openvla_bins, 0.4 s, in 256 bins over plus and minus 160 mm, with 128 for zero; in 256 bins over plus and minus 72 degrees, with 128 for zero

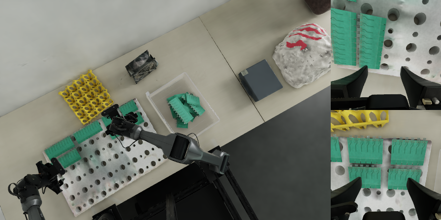R -207 65 1025, -10 2 99, 85 -51 10, 92. L -504 300 972, -2 11 99, 61 79 -8, 66. Camera 1111, 0 -15 -99

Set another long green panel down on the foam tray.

195 89 120 116 126 125 210 145 176 108 125 127 112 213
